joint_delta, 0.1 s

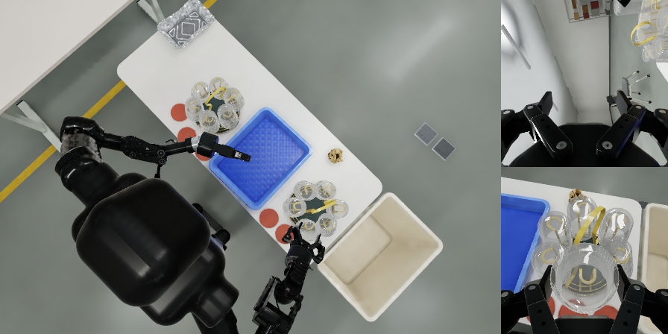R joints -40 -62 98 113 -110 15 3, 311 -339 257, 70 16 -70, 22 -98 0, 69. L joints -8 27 -31 -100 74 1 -31, 322 -34 381, 45 -89 3, 15 4 -99, 87. Camera 211 -150 1388, 9 9 -99, 72 -70 0

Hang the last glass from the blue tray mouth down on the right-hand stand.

R538508462485492498496486 L500500500500500500500501
